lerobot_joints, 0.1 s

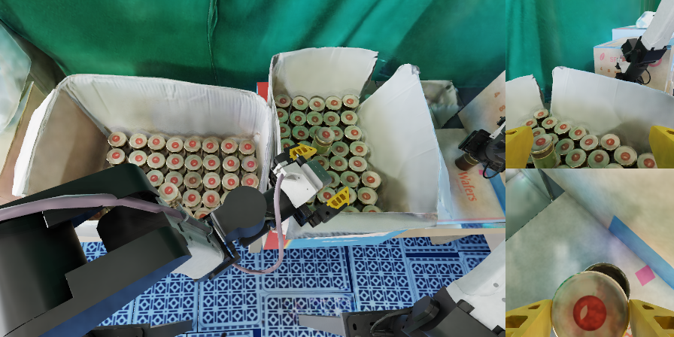R joints -43 144 87 7 1 1, 416 -665 249, 46 -45 -77, -70 -71 0, 48. L joints -58 120 40 82 0 3, 260 -146 461, 52 -85 4, -85 -52 -6, 80. Camera 53 5 888, 46 -5 -89, -5 -100 3
{"right_j1.pos": -43.1, "right_j2.pos": 143.6, "right_j3.pos": 86.6, "right_j4.pos": 6.7, "right_j5.pos": 1.3, "right_j6.pos": 1.1, "right_grip.pos": 51, "left_j1.pos": -58.2, "left_j2.pos": 119.9, "left_j3.pos": 40.3, "left_j4.pos": 81.7, "left_j5.pos": 0.4, "left_j6.pos": 3.2, "left_grip.pos": 85}

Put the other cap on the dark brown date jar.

{"right_j1.pos": -43.9, "right_j2.pos": 145.9, "right_j3.pos": 90.8, "right_j4.pos": 3.7, "right_j5.pos": 0.5, "right_j6.pos": 0.4, "right_grip.pos": 45, "left_j1.pos": -58.2, "left_j2.pos": 119.9, "left_j3.pos": 40.3, "left_j4.pos": 81.7, "left_j5.pos": 0.4, "left_j6.pos": 3.2, "left_grip.pos": 85}
